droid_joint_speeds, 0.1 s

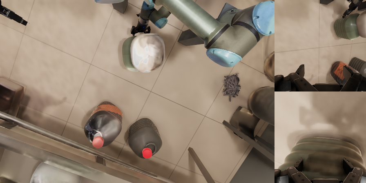R joints 162 19 88 -179 -59 218, -168 66 108, -58 -10 -81, 43 -88 -19, 88. L joints 206 -59 114 -129 -71 -65, -402 621 637, -18 -41 -89, 1 -91 42, 87. Camera -314 85 1531, -18 -14 -97, 43 -90 5

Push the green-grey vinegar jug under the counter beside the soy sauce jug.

[0.07, 0.00, 0.01, -0.09, 0.03, 0.09, 0.00, 0.00, 0.00, 0.00, 0.00, 0.00, 0.00, 0.01]
